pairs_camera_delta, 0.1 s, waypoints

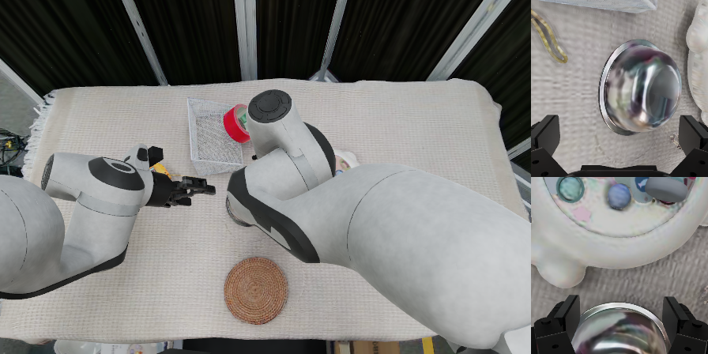R 45 9 797, 12 36 92, 25 89 -38, 60. L -160 47 789, 63 16 76, 76 -34 -55, 85. Camera 850, -1 -38 -93

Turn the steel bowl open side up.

R: position x=-5 y=+7 z=+17 rotation rx=-0.5 ry=-3.8 rz=+0.5 grip=+1 | L: position x=+9 y=+8 z=+0 rotation rx=-0.6 ry=+0.7 rz=-4.4 grip=-1
